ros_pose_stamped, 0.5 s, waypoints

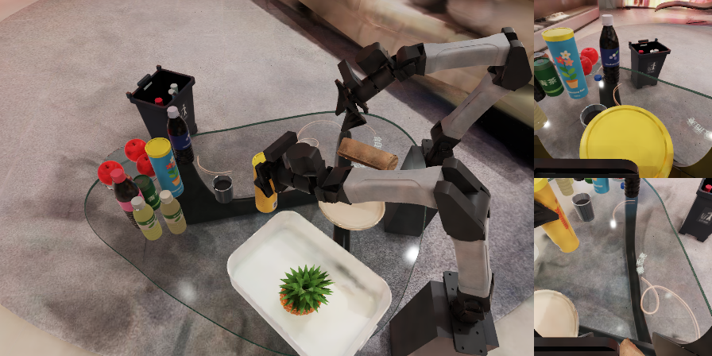R 340 -222 160, 68 19 -71, 27 -96 0, 72. L 539 14 133, 78 -50 -38, -54 -84 1, 63. Camera 440 590 869, 10 -61 -78, -99 -16 0
right_pose: {position: {x: 0.3403, y: -0.2216, z: 0.1599}, orientation: {x: -0.916, y: -0.123, z: -0.377, w: 0.053}}
right_gripper: {position: 0.0720}
left_pose: {position: {x: 0.5393, y: 0.0143, z: 0.1326}, orientation: {x: 0.799, y: -0.232, z: 0.532, w: 0.160}}
left_gripper: {position: 0.0627}

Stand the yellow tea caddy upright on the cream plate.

right_pose: {position: {x: 0.3405, y: -0.2216, z: 0.1601}, orientation: {x: -0.916, y: -0.123, z: -0.377, w: 0.053}}
right_gripper: {position: 0.0740}
left_pose: {position: {x: 0.4949, y: 0.0071, z: 0.2025}, orientation: {x: 0.790, y: -0.237, z: 0.541, w: 0.164}}
left_gripper: {position: 0.0564}
